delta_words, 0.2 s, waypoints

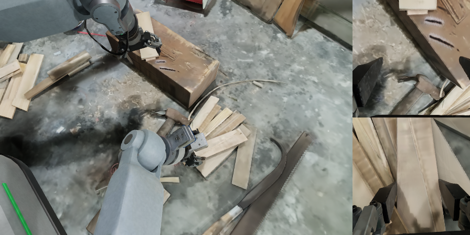R 86 750 203, 53 82 21, 38 0 -93, 53. L -95 599 464, 17 97 18, 96 -21 20, 90. Camera 793, 0 92 40, 100 0 0

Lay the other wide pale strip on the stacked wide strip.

R right 5 up 19 near 11 ccw 6 tipright 1 close 41 L right 0 tipaway 0 open 1
